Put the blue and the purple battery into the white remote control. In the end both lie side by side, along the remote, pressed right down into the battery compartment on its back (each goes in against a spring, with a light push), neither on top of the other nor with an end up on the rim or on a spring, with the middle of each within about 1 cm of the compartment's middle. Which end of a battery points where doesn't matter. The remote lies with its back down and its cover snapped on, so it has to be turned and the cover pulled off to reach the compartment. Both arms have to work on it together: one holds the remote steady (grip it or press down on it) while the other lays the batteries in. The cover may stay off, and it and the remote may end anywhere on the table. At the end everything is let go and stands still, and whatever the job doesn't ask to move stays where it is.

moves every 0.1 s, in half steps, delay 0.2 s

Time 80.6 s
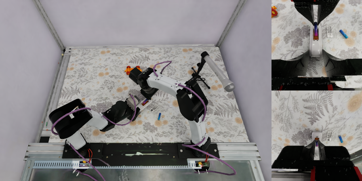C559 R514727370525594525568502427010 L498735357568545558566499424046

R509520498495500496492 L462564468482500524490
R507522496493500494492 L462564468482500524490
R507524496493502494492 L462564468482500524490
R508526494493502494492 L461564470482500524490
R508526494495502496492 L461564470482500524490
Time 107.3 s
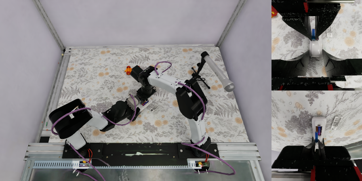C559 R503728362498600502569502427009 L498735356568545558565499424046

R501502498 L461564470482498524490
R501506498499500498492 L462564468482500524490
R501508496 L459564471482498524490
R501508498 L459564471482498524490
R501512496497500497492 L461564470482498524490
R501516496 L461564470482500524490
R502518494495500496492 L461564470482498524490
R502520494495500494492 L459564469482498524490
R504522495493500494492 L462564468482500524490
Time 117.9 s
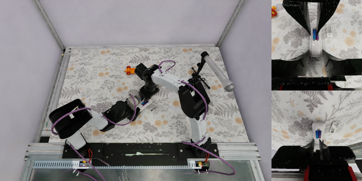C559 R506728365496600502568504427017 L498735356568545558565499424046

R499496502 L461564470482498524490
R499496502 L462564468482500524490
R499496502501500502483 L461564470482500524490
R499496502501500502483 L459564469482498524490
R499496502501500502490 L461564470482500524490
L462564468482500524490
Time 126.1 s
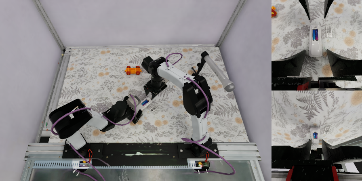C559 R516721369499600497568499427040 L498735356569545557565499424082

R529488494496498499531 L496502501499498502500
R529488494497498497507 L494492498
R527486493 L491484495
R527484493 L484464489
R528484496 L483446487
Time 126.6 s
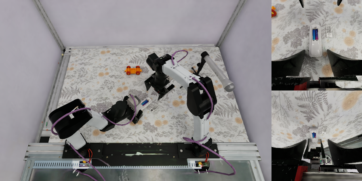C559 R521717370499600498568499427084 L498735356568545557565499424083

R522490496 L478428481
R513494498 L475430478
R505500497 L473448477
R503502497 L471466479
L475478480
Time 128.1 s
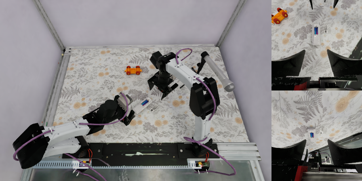C559 R524715370499600497568499427084 L487718348567548557565498424083

L509478505506500495500
L511478505506500495500
L511476505506500493500
L512474508508500494500
L512474508508500494500
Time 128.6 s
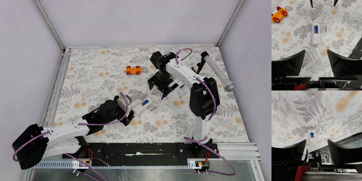C559 R525715370499600497568498427084 L487719347566550556565498424083

L512474508508500494500
L512474508509500492500
L512474508508500494500
L512474508509500492500
L512474508508500494500
L512474508508500494500
L512474508509500492500
L512474508508500494500
L512474508508500494500
L512474508509500492500
L512474508508500494500
L512474508508500494500
L512474508509500492500
L512474508508500494500
L512472508509500492500
L512474508509500492500
L512474508508500494500
L512474508509500492500
L512474508509500492500
L512474508509500492500
L512474508509500492500
L512474508508500494500
L512474508508500494500
L512474508508500494500
L510476507506500493500
L510478507506500493500
L510478507506500493500
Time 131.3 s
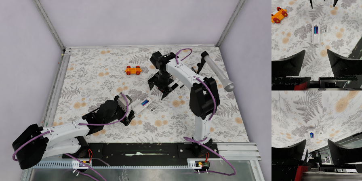C559 R525715370499600497568498427084 L487718347566549556565498424083

done
